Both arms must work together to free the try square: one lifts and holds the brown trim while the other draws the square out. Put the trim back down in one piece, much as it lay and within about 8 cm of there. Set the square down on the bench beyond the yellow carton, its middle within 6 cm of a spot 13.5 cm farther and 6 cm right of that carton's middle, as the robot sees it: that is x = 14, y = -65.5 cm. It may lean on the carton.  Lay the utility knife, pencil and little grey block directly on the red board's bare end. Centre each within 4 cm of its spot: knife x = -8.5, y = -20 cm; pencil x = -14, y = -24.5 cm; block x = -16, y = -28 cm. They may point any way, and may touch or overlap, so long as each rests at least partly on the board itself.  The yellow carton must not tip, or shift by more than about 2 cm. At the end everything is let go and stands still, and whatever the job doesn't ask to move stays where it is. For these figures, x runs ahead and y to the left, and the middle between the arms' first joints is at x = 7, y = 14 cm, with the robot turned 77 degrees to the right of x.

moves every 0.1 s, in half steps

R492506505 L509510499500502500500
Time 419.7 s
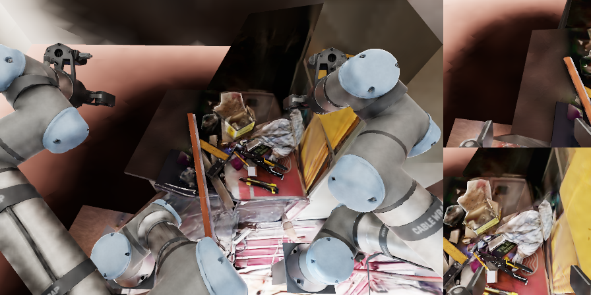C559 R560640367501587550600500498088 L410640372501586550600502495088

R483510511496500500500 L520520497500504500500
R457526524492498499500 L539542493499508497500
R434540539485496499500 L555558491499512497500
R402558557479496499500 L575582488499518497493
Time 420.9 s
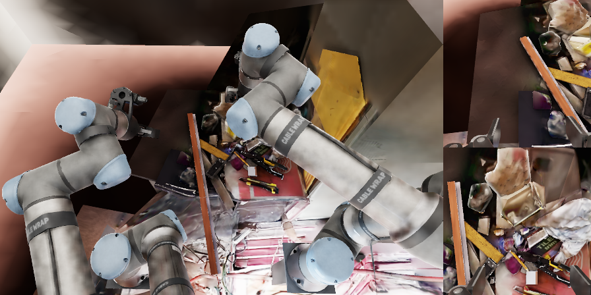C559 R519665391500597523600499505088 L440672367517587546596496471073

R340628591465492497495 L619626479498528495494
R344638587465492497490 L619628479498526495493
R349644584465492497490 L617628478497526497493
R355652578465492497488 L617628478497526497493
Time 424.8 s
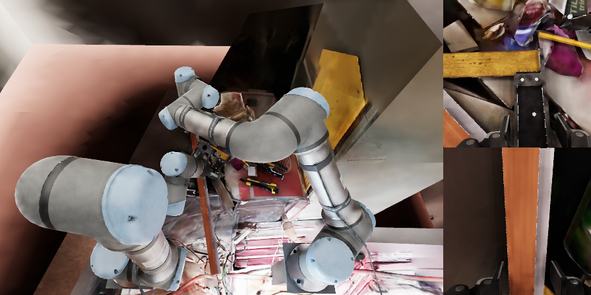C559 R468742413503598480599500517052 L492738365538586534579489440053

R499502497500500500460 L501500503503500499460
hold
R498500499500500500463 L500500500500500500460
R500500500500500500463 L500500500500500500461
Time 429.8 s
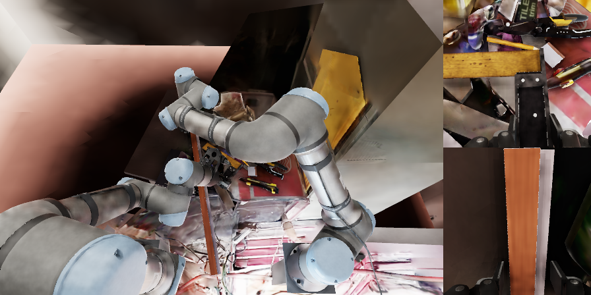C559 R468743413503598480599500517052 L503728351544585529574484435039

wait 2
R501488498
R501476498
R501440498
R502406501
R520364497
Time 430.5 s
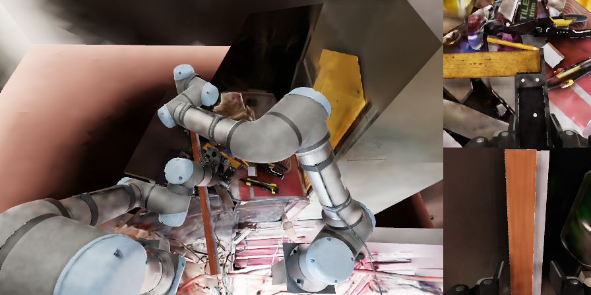C559 R468737412504598479599500517052 L503728351544585529574484435039

R541334494
R581326488
R618328482
R649346473501496503500
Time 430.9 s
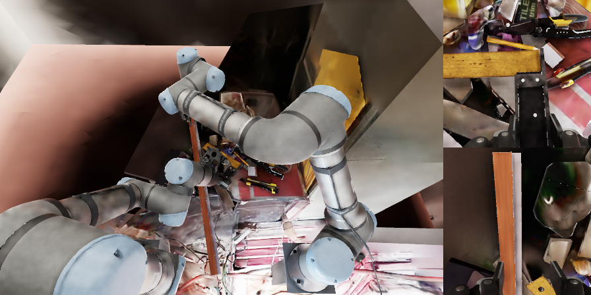C559 R476717411504598479599500517052 L503728351544585529574484435039

R674364463501492503500
R690390450502484505500 L497490507
R699410438504476506500 L493480512
R704434423507466509500 L484454530
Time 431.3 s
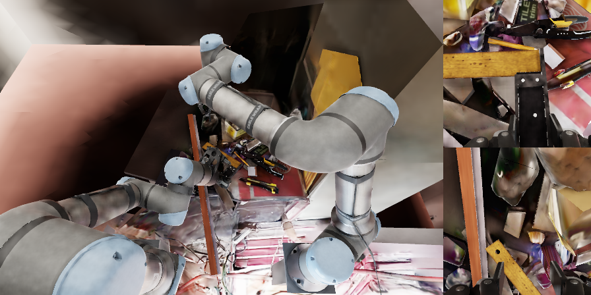C559 R498703406503598480597501522052 L503727352544585529574484435039

R706454413508458512500 L478430547
R705470404510450512495 L475402583500498500490
R705484398511444515495 L477382613500494500490
R702496390511440515494 L496388648501486503490
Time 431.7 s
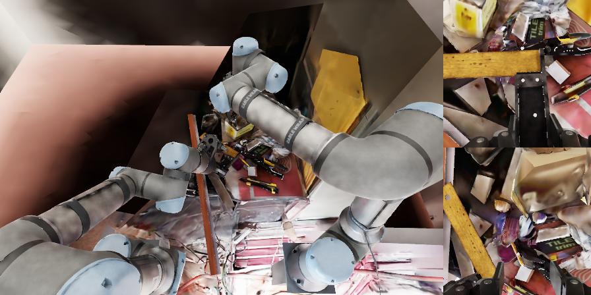C559 R523699395502599484591505541050 L500716361544585530575484436039

R700504383513436518490 L514400672503480503490
R678526366515430518500 L537422691502472505490
R660544353514426520500 L554442702504468506490
R619574337516422521500 L569458708504464508490
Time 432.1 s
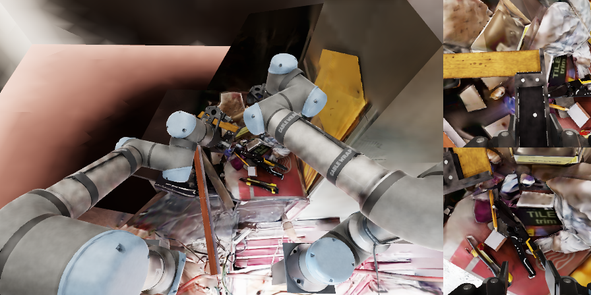C559 R545701380498599489575509566042 L503706383538585535582486444039

R582596328516422521500 L580466709504462508490
R548606332515426518500 L591474707504462508490
R523610342515432518500 L601480704504462506490
R508598364511442515500 L612486696504462506490
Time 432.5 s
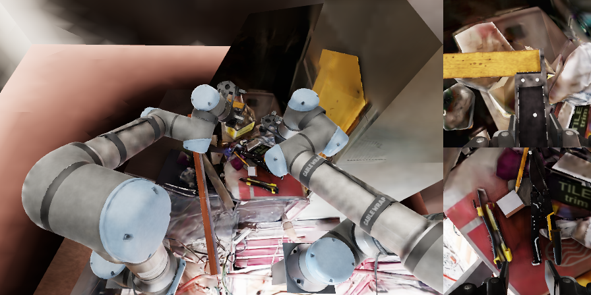C559 R552713360492600494551509586042 L514701408530586542590490457039

R501586383510450514500 L623490691504462506490
R499566412507462511500 L632494684504462508490
R497550433505472508500 L640498679504462508490
R498532459504482506500 L646504674504462508490
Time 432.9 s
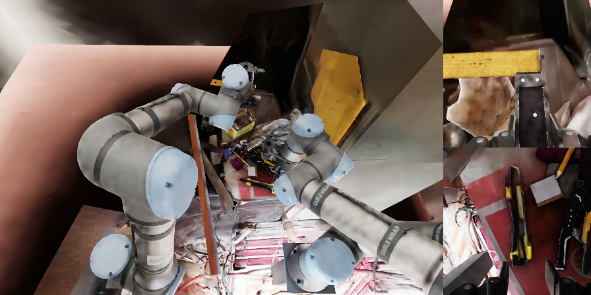C559 R552721348488599495535508593042 L529700431520586548596493472039

R499518474503490503500 L647510671504462508490
R499510487502494501500 L638538656504466506490
R498504493 L624564641504470506490
R500502496 L597610611502478505490
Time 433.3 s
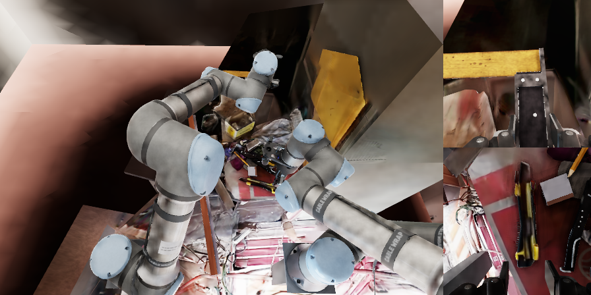C559 R552723346488599496531508595042 L545703451511585551599496486039

L573646585501484503490
L546670560501490503490
L529684541
L517670528
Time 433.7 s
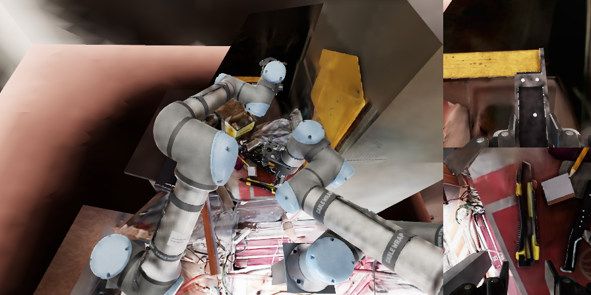C559 R552723346488599496531508595042 L552721460507585552600497492039

L511652517
L505620508
L503594503
L502570501
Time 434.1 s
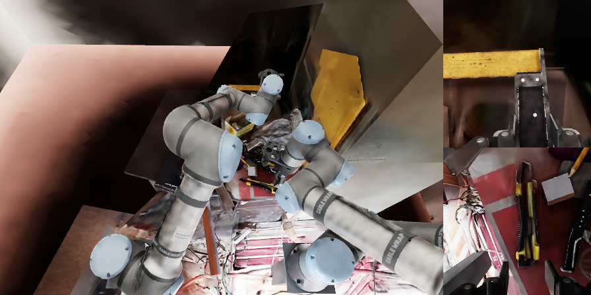C559 R552723346488599496531508595042 L553736462507585553600497492039

L501552498
L501536496
L501524496
L500516496498500499516
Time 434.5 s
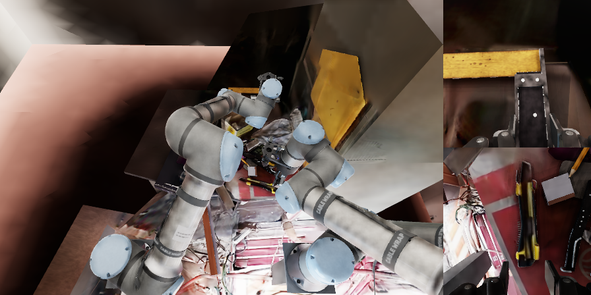C559 R552723346488599496531508595042 L553740462507585553600497492039

L500512496498500499516
L499508497500500500516
L501506498500500500516
L500502500500500500514
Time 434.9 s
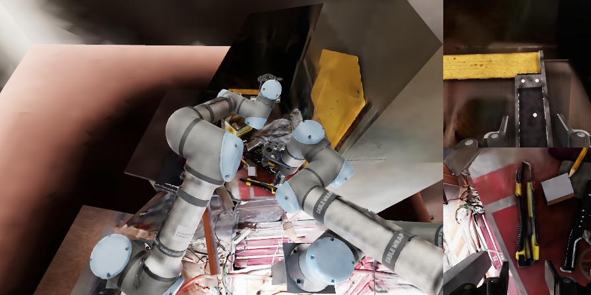C559 R552723346488599496531508595042 L553742461507585553600497492055

hold
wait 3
R495510502 L499490497
R492520504 L500480494
R480548507 L499450487
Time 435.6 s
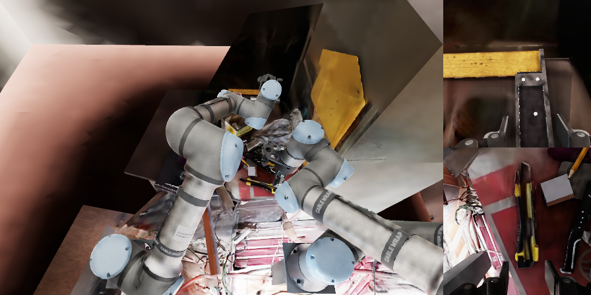C559 R552724346488599496531508595042 L553742461507585552600497492055

R471574510 L497420480
R469590510 L496378475
R469598508 L493346474
R475588504 L485320471
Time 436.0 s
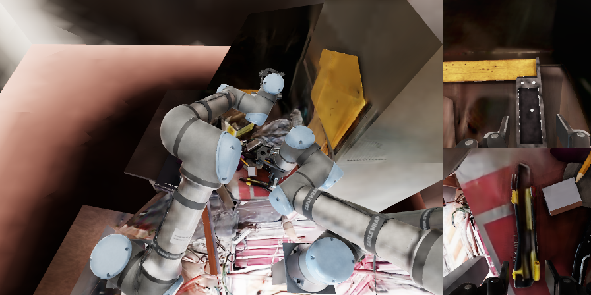C559 R548733347488599496531508595042 L552730458507585552600497492055

R483576500 L480304469
R488556498 L451308465
R493542497 L427316460
R496528499 L404346460
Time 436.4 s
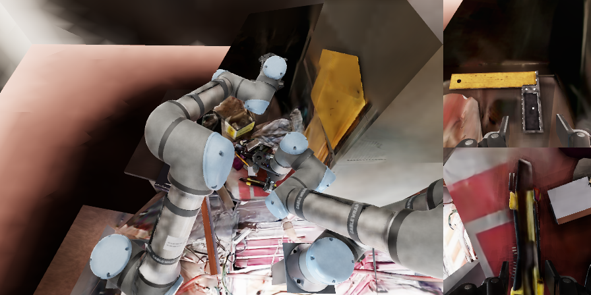C559 R546741348488599496531508595042 L548707454507585552600497492055

R498518499 L388374462
R501510498 L391406466
R501506498 L398432470
R501504498500500500460 L419452478
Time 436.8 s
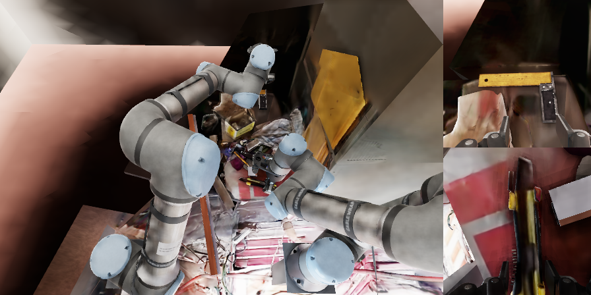C559 R546742347488599496531508595042 L535695450507585552600497492055

R501502498500500500460 L437466485
R500500500500500500460 L459478491
L474484495
R500500500500500500471 L486490497
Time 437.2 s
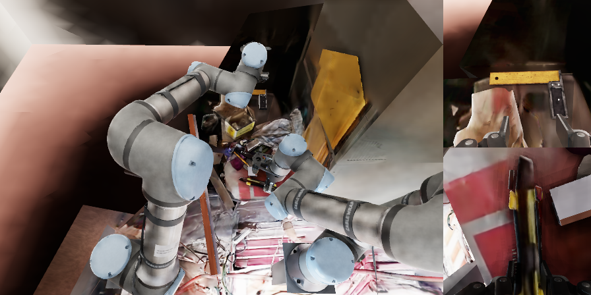C559 R546743347488599496531508595030 L530693448507585552600497492055

R500500500500500500471 L492492499
R500500500500500500471 L496492500
L496494500
L497494501
